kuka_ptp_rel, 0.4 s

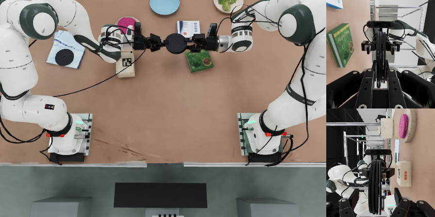R joints 15 29 5 -133 108 98 -75, 424 -104 174, 2 100 1, 1 1 -100, 69. L joints -4 38 -29 -122 -111 116 75, 424 -4 176, -1 -100 -2, 1 -2 100, 18. Camera -230 13 1121, 29 0 -96, 0 -100 0

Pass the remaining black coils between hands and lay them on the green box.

R: PTP_REL {A1 0.04, A2 -0.10, A3 -0.01, A4 -0.10, A5 0.04, A6 0.00, A7 -0.03}
R: GRIP(70.2)
L: PTP_REL {A1 0.11, A2 -0.01, A3 0.04, A4 -0.09, A5 0.10, A6 -0.08, A7 0.01}
L: GRIP(0.4)
